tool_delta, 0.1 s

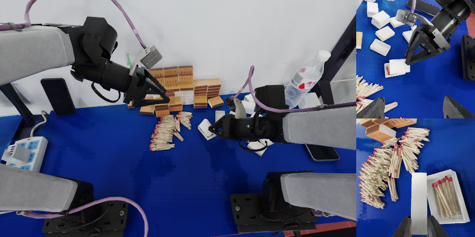R 102 481 313, -68 62 39, 73 64 23, 12. L -47 329 320, 85 52 0, 21 -33 -92, 47. Camera 540, -2 80 60, 100 2 0

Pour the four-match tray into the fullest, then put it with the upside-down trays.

R500489479499491519499 L500500500500500500501
